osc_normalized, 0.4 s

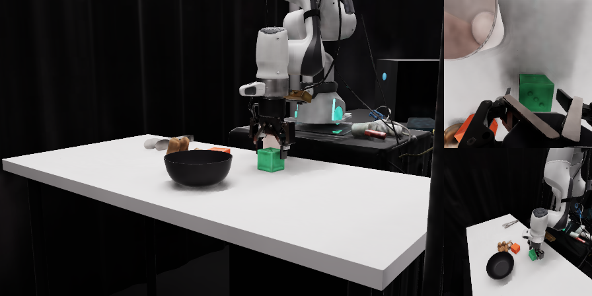R 452 140 38, 0 0 -100, 8 100 0, 82. Camera 1541 943 325, -73 -66 -19, -67 74 -1

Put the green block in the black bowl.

[0.000, 0.000, -0.002, 0.006, 0.006, 0.006, 0.74]
